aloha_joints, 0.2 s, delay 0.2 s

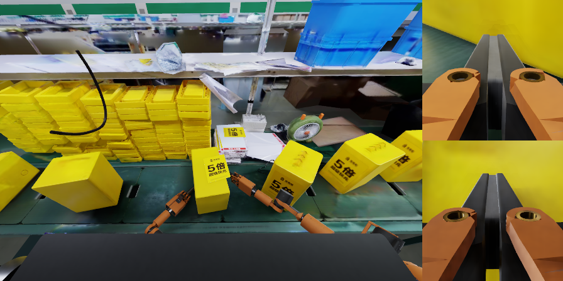R joints 123 -68 -146 -61 -5 -18 134, 543 -87 161, 70 70 -12, -9 -8 -99, 0. L joints -84 -89 126 -50 -4 -30 12, 505 134 12, 79 -55 -25, -59 -80 -12, 0. Torso joints 86. Base. Camera 54 0 920, 71 1 -70, 0 -100 -1
[-1.472, -1.555, 2.204, -0.877, -0.068, -0.530, 0.218, 0.00, 2.142, -1.184, -2.551, -1.070, -0.089, -0.320, 2.336, 0.00, 0.086, 0.000, 0.000, 0.000]

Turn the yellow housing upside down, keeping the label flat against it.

[-1.476, -1.562, 2.204, -0.870, -0.068, -0.530, 0.221, 0.00, 2.144, -1.185, -2.557, -1.091, -0.090, -0.285, 2.341, 0.00, 0.086, 0.000, 0.000, 0.000]
